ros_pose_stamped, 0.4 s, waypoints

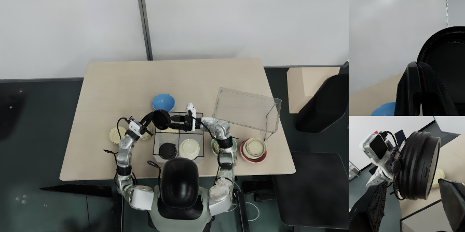R 313 54 274, 8 99 -7, 85 -10 -52, 56. L 348 136 276, 75 -59 31, -59 -80 -12, 2. Camera -122 11 1078, 50 3 -86, 5 -100 -1
right_pose: {position: {x: 0.3126, y: 0.0543, z: 0.2744}, orientation: {x: -0.653, y: -0.332, z: -0.355, w: 0.581}}
right_gripper: {position: 0.0559}
left_pose: {position: {x: 0.3485, y: 0.1363, z: 0.2763}, orientation: {x: 0.543, y: -0.228, z: 0.778, w: 0.219}}
left_gripper: {position: 0.0018}

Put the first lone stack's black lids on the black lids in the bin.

right_pose: {position: {x: 0.3157, y: 0.0573, z: 0.2729}, orientation: {x: -0.655, y: -0.333, z: -0.358, w: 0.576}}
right_gripper: {position: 0.0062}
left_pose: {position: {x: 0.3476, y: 0.1355, z: 0.2767}, orientation: {x: 0.542, y: -0.227, z: 0.779, w: 0.220}}
left_gripper: {position: 0.0000}
